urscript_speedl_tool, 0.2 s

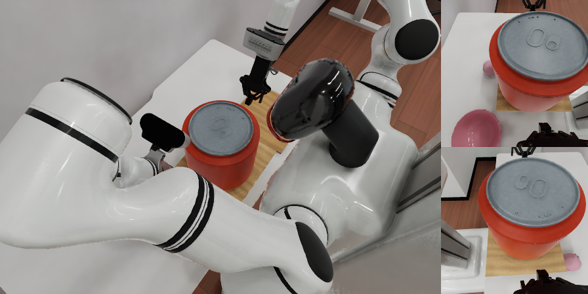R 83 656 542, -26 89 -37, -82 -1 57, 0. L -84 656 302, 25 89 38, 83 0 -56, 0. Camera 803, 0 86 51, 100 0 0

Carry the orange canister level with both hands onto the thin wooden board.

speedl(in_tool([0.002, -0.001, 0.001, 0.02, 0.00, -0.01]), a=5) # right
rq_move(255) # right
speedl(in_tool([0.000, 0.004, 0.001, -0.04, 0.02, 0.01]), a=5) # left
rq_move(255) # left
